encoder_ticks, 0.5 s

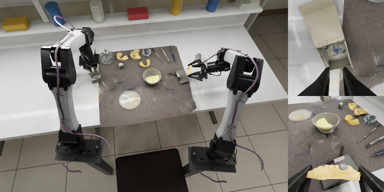R joints -8 137 100 -59 -64 -98, 445 -223 86, 8 90 -43, 100 -9 1, 68. L joints 1 124 100 -66 0 -11, 413 319 80, -1 0 -100, 21 -98 0, 20. Camera -176 5 872, 49 2 -87, 6 -100 1
1952,3604,3182,1373,1317,934,68,2060,3460,3185,1293,2050,1920,20

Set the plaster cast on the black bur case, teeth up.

1934,3660,3151,1434,1184,934,63,2060,3460,3185,1293,2050,1920,20
